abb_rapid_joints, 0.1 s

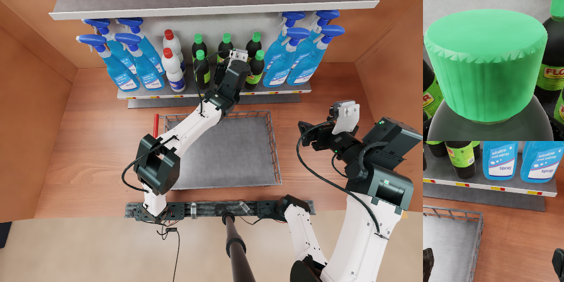R joints -25 52 63 -51 -27 -21, 269 -291 313, 81 12 -58, 15 -99 0, 93. L joints -38 118 99 -3 -32 -1, 527 -45 269, 94 -7 -34, -14 -97 -18, 65. Camera 64 27 792, 30 1 -95, -2 -100 -1
T_ROB_R: MoveAbsJ [-24.7,52.3,62.8,-50.8,-27.0,-20.7], vmax, fine, tool0;
T_ROB_R: g_MoveTo 92.7;
T_ROB_L: MoveAbsJ [-38.4,117.7,98.6,-3.2,-31.5,-0.6], vmax, fine, tool0;
T_ROB_L: g_MoveTo 64.7;

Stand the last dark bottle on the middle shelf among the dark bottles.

T_ROB_R: g_MoveTo 93.2;
T_ROB_L: MoveAbsJ [-37.5,123.8,103.6,-0.6,-34.1,-7.6], vmax, fine, tool0;
T_ROB_L: g_MoveTo 23.8;
